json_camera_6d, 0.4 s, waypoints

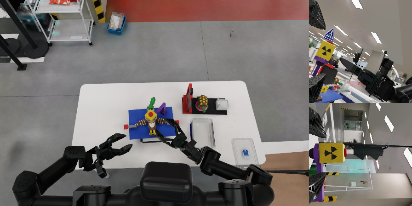R 27 109 1128, -73 -67 12, 67 -67 33, 69. L -123 186 1084, 89 -45 4, 30 66 69, 85. Camera 1280, 1 -45 -89
{"right": {"position": [0.027, 0.109, 1.128], "rotation": [0.142, -0.316, -0.938, 0.666, -0.670, 0.326], "gripper": 0.069}, "left": {"position": [-0.123, 0.186, 1.084], "rotation": [0.342, 0.602, -0.721, 0.301, 0.657, 0.691], "gripper": 0.085}}

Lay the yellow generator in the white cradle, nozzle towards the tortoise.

{"right": {"position": [0.023, 0.109, 1.126], "rotation": [0.173, -0.271, -0.947, 0.643, -0.698, 0.317], "gripper": 0.070}, "left": {"position": [-0.123, 0.186, 1.084], "rotation": [0.341, 0.602, -0.722, 0.302, 0.657, 0.691], "gripper": 0.084}}
